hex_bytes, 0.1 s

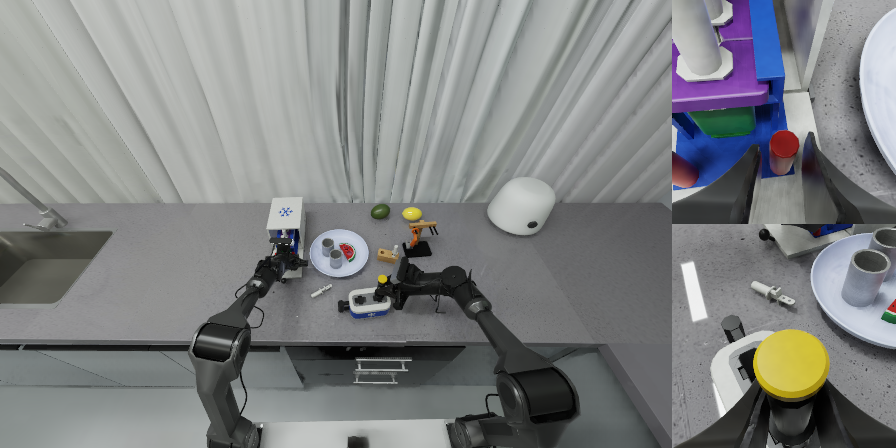R 120 695 396, -75 59 29, 37 1 93, 22. L -174 780 565, 10 71 70, 99 0 -14, 23. Camera 822, -2 73 68, 100 2 0

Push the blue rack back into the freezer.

800800800800800800FFF805804800800800800C3F
